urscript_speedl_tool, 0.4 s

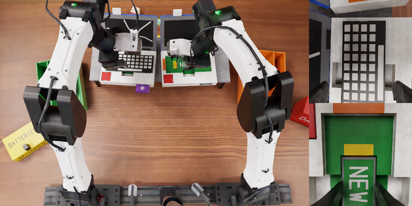R 99 789 396, -31 95 -2, -3 1 100, 33. L -105 737 397, 45 89 4, -6 8 -99, 72. Camera 902, -2 95 31, 100 2 0

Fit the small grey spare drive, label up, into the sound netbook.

speedl(in_tool([0.006, 0.001, 0.002, 0.00, 0.00, 0.00]), a=5) # right
rq_move(255) # right
speedl(in_tool([0.000, 0.000, 0.000, 0.00, 0.00, 0.00]), a=5) # left
rq_move(60) # left
